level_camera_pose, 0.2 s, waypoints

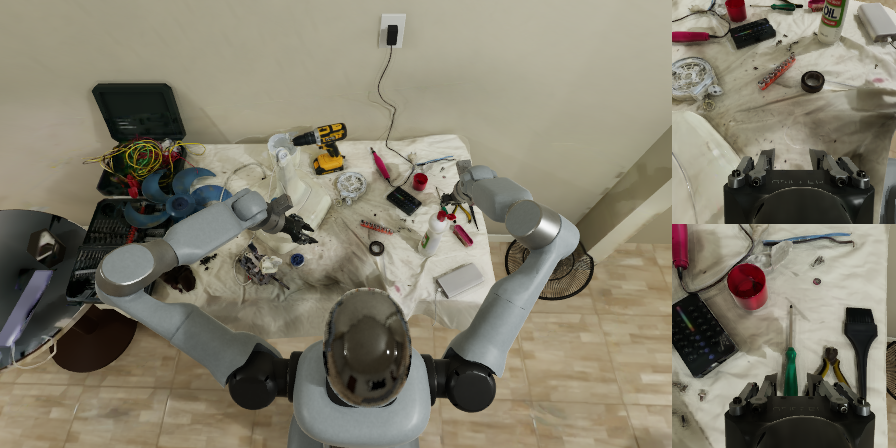R 378 1225 806, -4 94 35, 99 -1 14, 34. L -91 1143 636, 54 82 18, 32 -1 -95, 42. Camera 1273, -2 86 51, 100 2 0
R594806451496594535599499514034 L477786409554582518532499405042

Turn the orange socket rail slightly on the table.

R594801451495594535599500514034 L477786409555582518532499405042
